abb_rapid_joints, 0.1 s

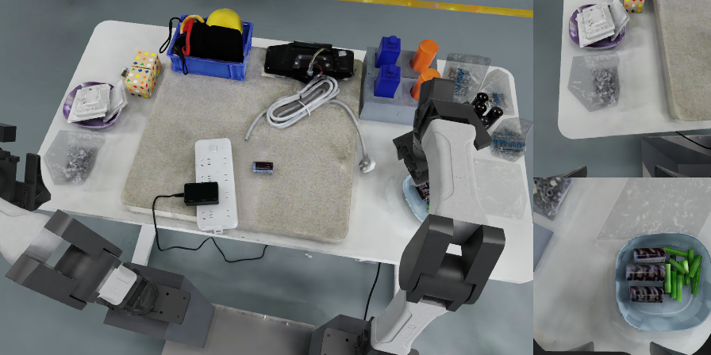R joints 1 108 95 -64 17 57, 386 -256 88, 22 -29 -93, -85 -53 -4, 61. L joints 75 80 83 -85 33 72, 116 467 173, 56 -1 -83, 1 -100 1, 73. Camera -59 -45 873, 41 10 -91, 23 -97 0
T_ROB_R: MoveAbsJ [0.7,107.8,95.4,-64.5,16.7,57.3], vmax, fine, tool0;
T_ROB_R: g_MoveTo 60.7;
T_ROB_L: MoveAbsJ [75.4,79.8,83.4,-84.5,33.2,72.3], vmax, fine, tool0;
T_ROB_L: g_MoveTo 73.4;

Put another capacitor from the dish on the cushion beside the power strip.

T_ROB_R: MoveAbsJ [-1.9,107.7,93.6,-61.5,16.3,56.1], vmax, fine, tool0;
T_ROB_R: g_MoveTo 61.5;
